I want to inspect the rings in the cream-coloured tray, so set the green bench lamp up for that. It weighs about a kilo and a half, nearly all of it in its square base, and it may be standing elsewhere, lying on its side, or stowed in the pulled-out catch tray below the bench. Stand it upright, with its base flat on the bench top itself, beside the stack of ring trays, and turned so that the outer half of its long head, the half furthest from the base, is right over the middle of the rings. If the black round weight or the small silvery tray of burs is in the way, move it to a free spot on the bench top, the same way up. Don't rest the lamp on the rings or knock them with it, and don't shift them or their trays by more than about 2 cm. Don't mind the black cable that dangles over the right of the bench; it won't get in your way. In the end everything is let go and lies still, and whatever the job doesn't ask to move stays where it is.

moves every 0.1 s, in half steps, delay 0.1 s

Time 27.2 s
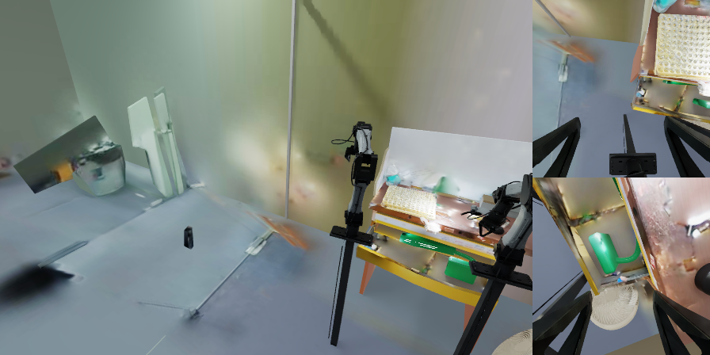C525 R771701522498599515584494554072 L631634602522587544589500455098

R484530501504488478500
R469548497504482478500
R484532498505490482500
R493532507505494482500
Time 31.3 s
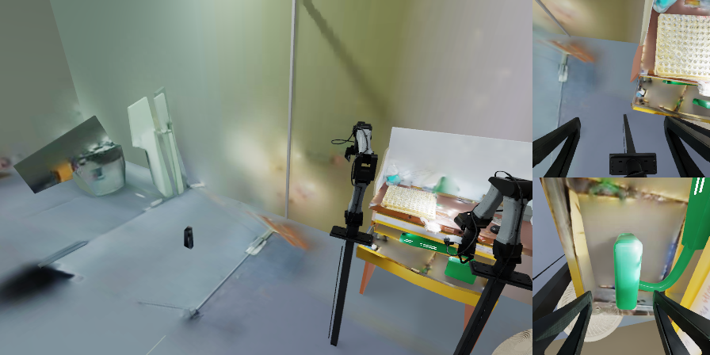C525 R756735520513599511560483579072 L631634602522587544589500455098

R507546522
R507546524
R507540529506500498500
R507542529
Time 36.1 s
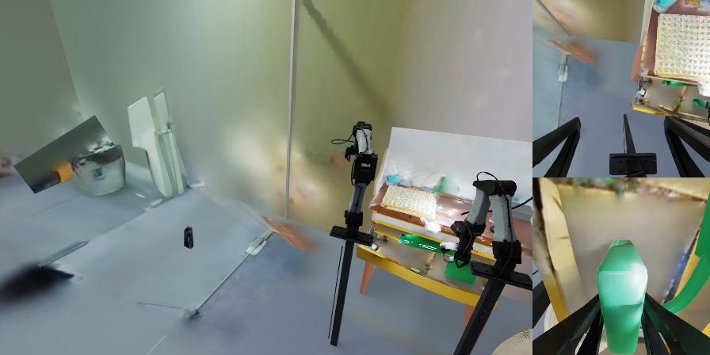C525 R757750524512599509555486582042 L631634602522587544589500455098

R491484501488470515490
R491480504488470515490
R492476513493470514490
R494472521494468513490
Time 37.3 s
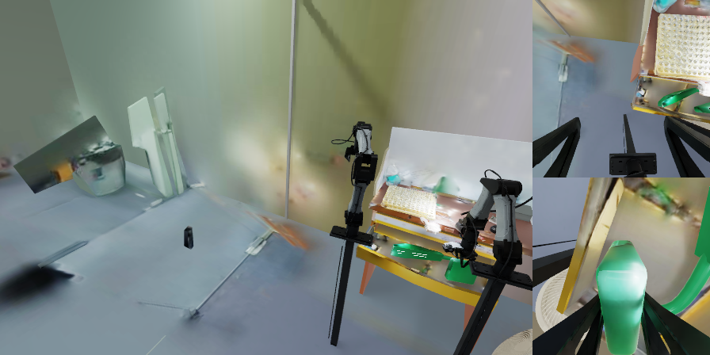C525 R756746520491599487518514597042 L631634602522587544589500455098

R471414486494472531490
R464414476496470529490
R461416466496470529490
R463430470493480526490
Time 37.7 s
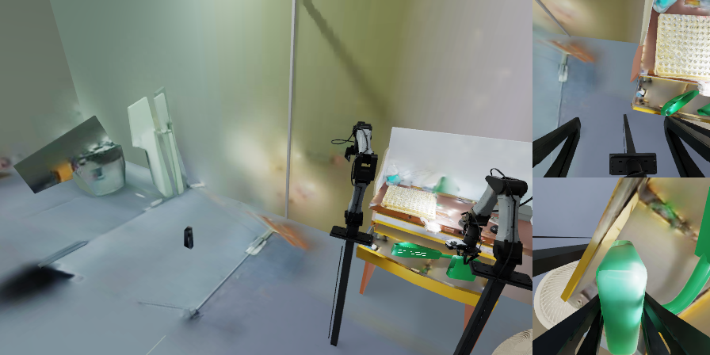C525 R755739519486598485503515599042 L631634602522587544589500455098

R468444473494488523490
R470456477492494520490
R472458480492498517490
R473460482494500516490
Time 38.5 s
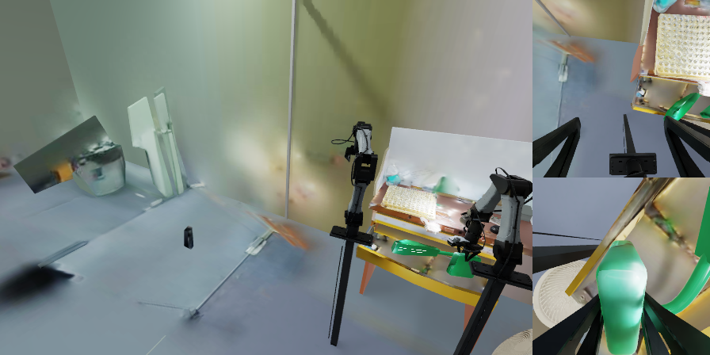C525 R753733518481597485497514599042 L631634602522587544589500455098

R487490480491500508490
R492494484492500506490
R496496491495502503490
hold
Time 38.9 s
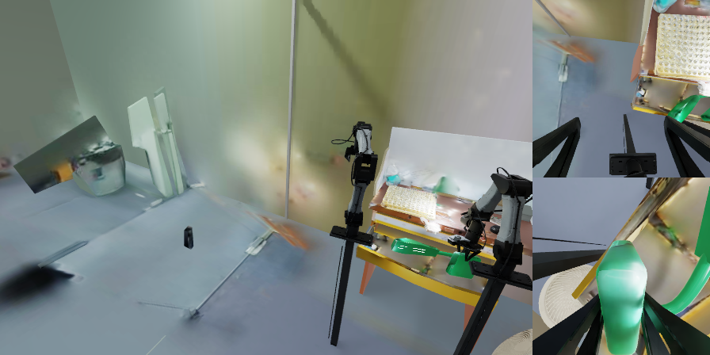C525 R751732515477596481496518598042 L631634602522587544589500455098

hold
R501500504
R501500504
R501500504
R501500504
R501500504
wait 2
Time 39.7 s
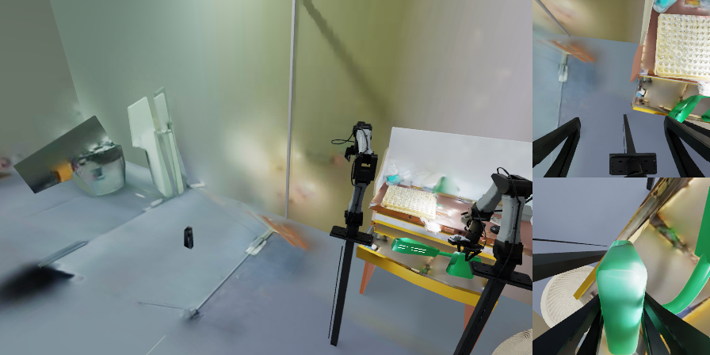C525 R751732516477595481496518598042 L631634602522587544589500455098

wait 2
R495488489500492500490
R493474478503484501490
R489444462503474498490
R487422441502466496490
R488408431498466494490
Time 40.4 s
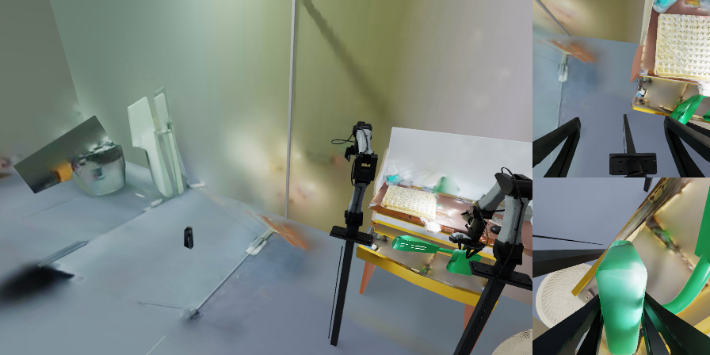C525 R751724516478597487490511599042 L631634602522587544589500455098

R493404425495470489490
R502404434496478486490
R508404447497482485490
R514402467503488486490
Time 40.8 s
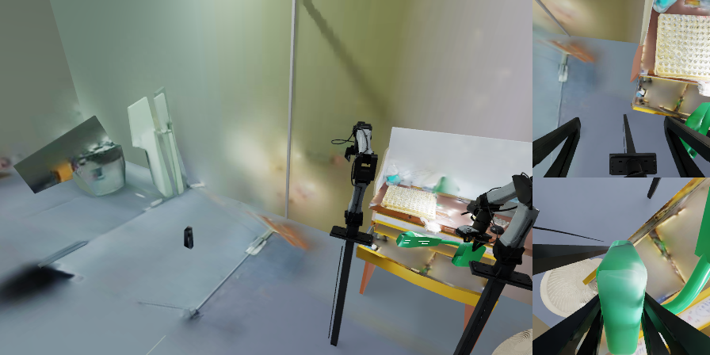C525 R748708508481598489479507598042 L631634602522587544589500455098

R518396491510494486490
R523390521519500485490
R527386544527504487490
R534392566530512487490
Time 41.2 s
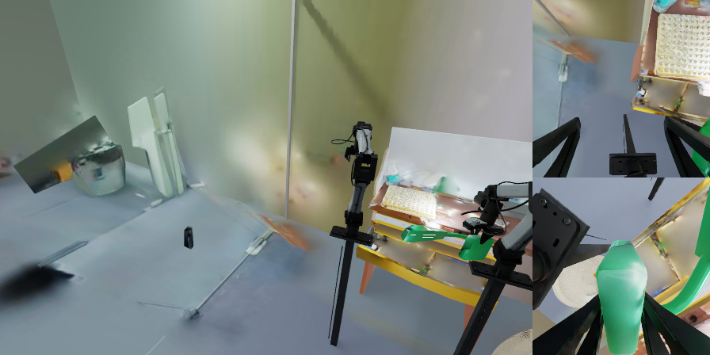C525 R748691505483598493478503597042 L631634602522587544589500455098

R541398579533518488490
R546412597534524487490
R548418615536530486490
R549436628536532486490
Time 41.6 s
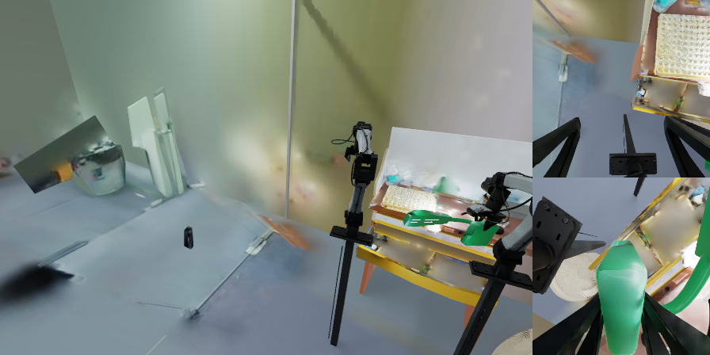C525 R752677511485599504487494599042 L631634602522587544589500455098

R554450642535534484490
R551464634535532484490
R557468643537532480490
R561468652540534478490
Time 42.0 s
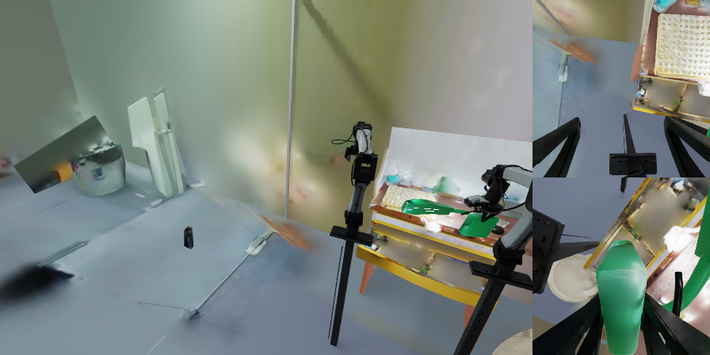C525 R754674520486599506500493600042 L631634602522587544589500455098

R558468637539528476490
R556468634542524477490
R559466643544528476490
R564464657543534474490
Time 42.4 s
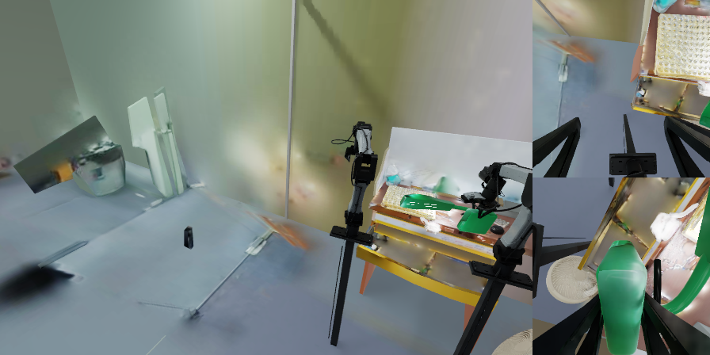C525 R757673527489599509511492599042 L631634602522587544589500455098

R559466646541528475490
R560466640544524473490
R562464646549528472490
R556462631544522473490
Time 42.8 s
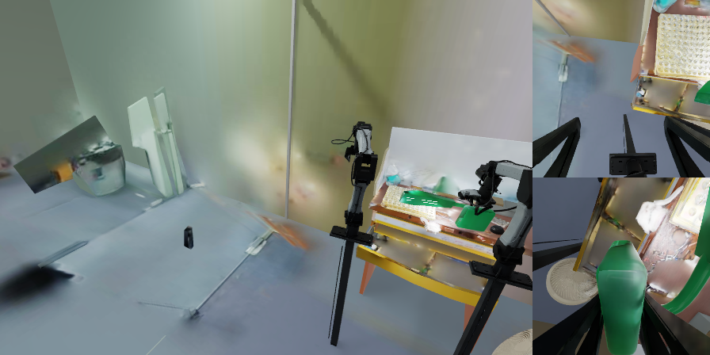C525 R760674535492599510522491597042 L631634602522587544589500455098

R562464651546528472490
R557460640548522471490
R552458629548518471490
R550454625549516472490
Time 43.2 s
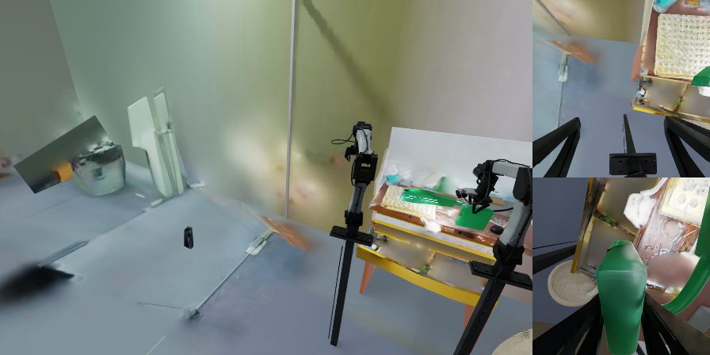C525 R763676541496599511530491595042 L631634602522587544589500455098

R557456643549522469490
R556456638548520471490
R554456632548518471490
R561456645551524468490
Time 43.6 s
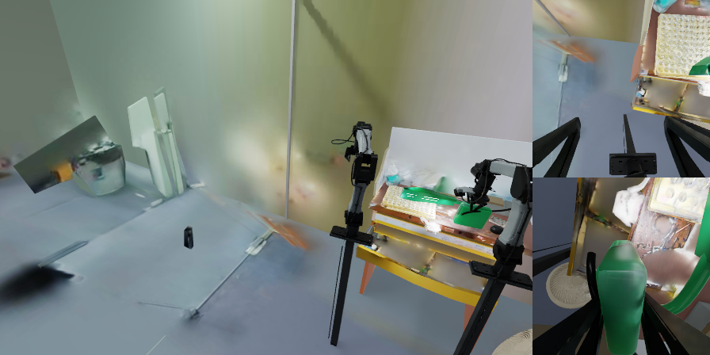C525 R764677546498599512535490593042 L631634602522587544589500455098

R556452634551520468490
R554450628549516469490
R554450628551516468490
R560452647553524467490
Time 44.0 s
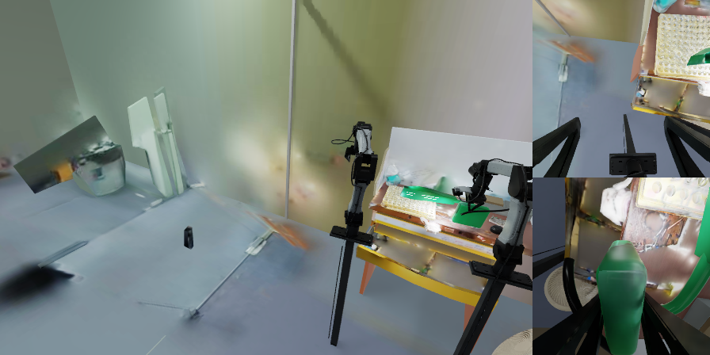C525 R765678549499599513540489591042 L631634602522587544589500455098

R559452643552522466490
R558450637553518467490
R563448648556524465490
R559442636554520466490
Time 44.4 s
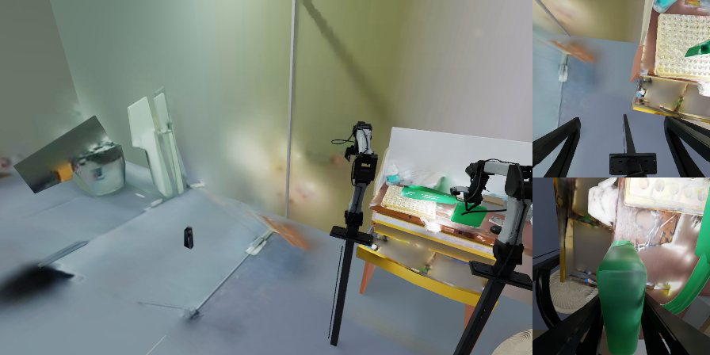C525 R766680554502599513545488588042 L631634602522587544589500455098

R559440631554518466490
R554438620553512467490
R556436624552516466490
R555436622552514466490
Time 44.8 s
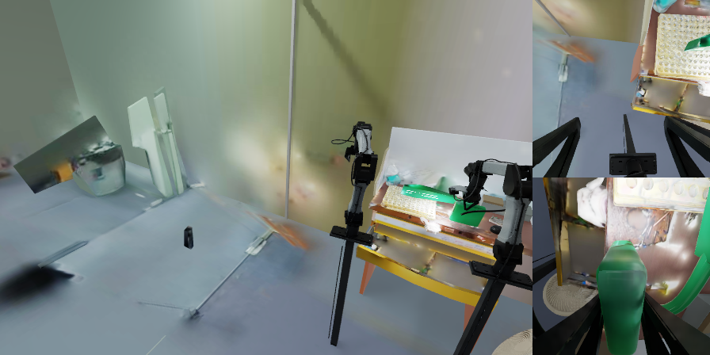C525 R767681557503599514548486586042 L631634602522587544589500455098

R554436620552512466490
R557440633556518465490
R558438630554516466490
R557438628554516466490
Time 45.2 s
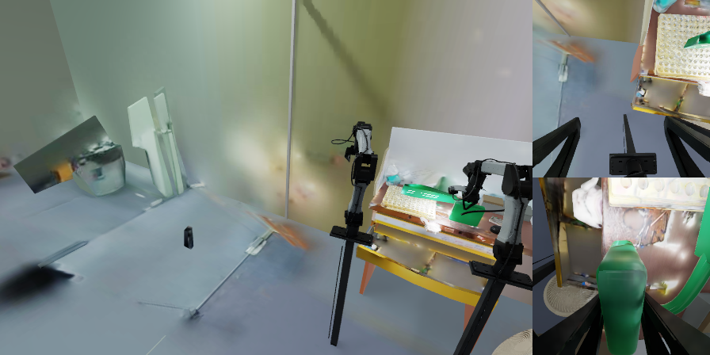C525 R768683560504599513551486585042 L631634602522587544589500455098

R556434624556512465490
R554428618556512465490
R555428615553510464490
R558432630555516463490
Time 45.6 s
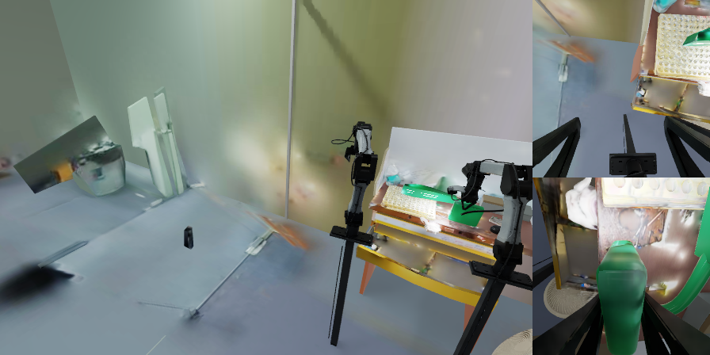C525 R768683561505599514552485584042 L631634602522587544589500455098

R556434626556514465490
R556448626553518467490
R554460618548518471490
R554466610543518471490
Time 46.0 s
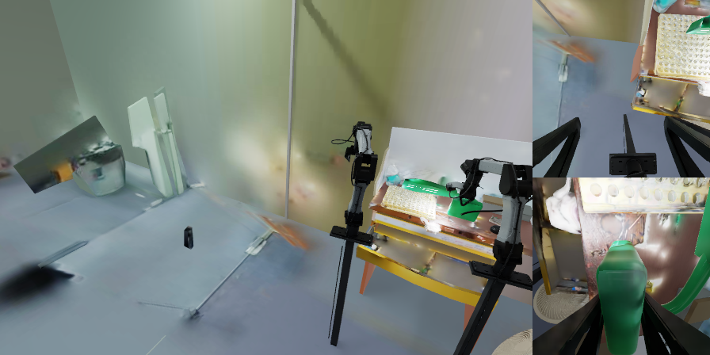C525 R770680568510597520555477581042 L631634602522587544589500455098

R553464609545518470490
R555456608547518469490
R554448610549516469490
R555444615551516468490
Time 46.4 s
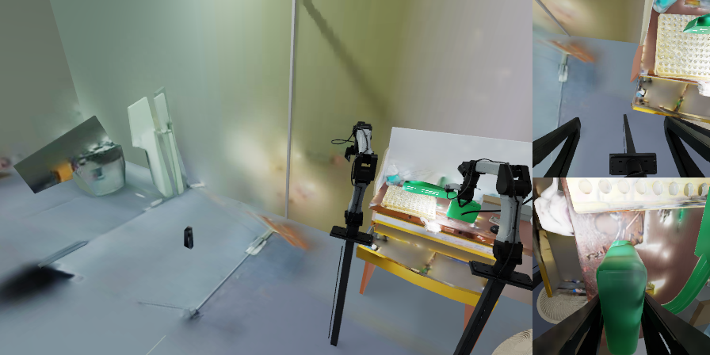C525 R770684570511598518558479579042 L631634602522587544589500455098

R555442615551516468490
R556444612551516468490
R553444604548514468490
R553444597548512468490
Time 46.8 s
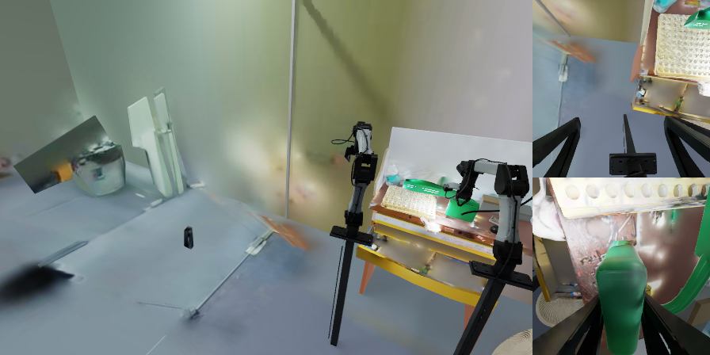C525 R771684573513597520560477576042 L631634602522587544589500455098

R552442593547510469490
R552440593547510469490
R552440593547510469490
R552440593547510469490
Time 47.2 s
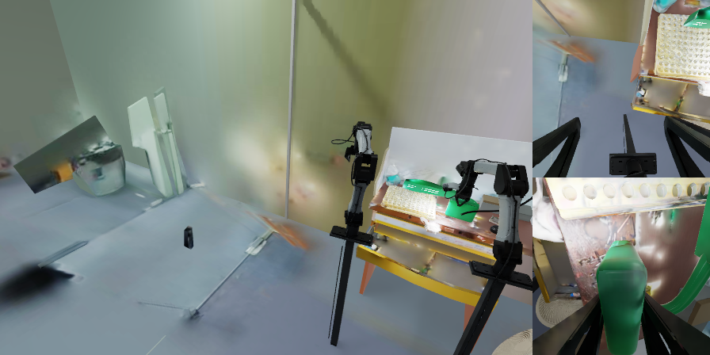C525 R771684573513597520560476576042 L631634602522587544589500455098

R549442592547510469490
R547446589544508473490
R542452580541506475490
R535458570537506480490
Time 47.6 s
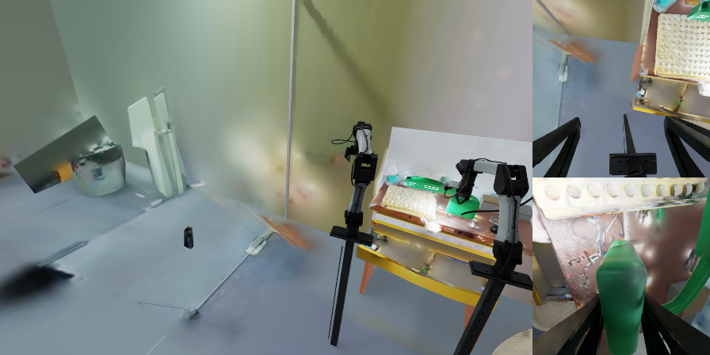C525 R774682577520595525560468573042 L631634602522587544589500455098

R529464562532504483490
R522468555528504488490
R516472549525502491490
R511474545524502493490
